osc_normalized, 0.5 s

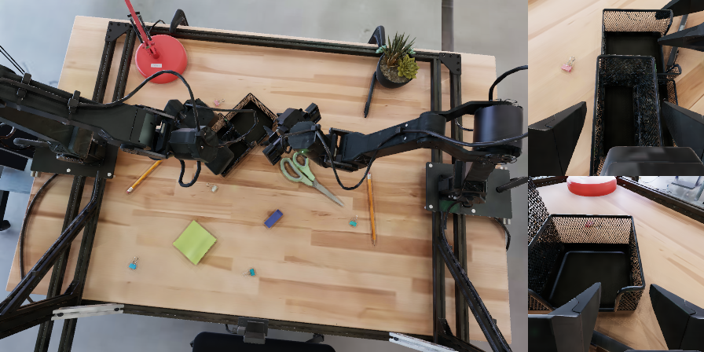R 125 4 35, 54 67 -51, 78 -63 0, 44. L 62 144 89, 45 -37 -82, -63 -78 1, 68. Camera -166 6 782, 20 1 -98, 10 -99 1

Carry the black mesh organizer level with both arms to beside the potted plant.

[0.012, -0.005, 0.002, -0.001, -0.001, -0.008, 1.00, 0.000, 0.005, -0.005, 0.004, 0.001, 0.000, 0.86]
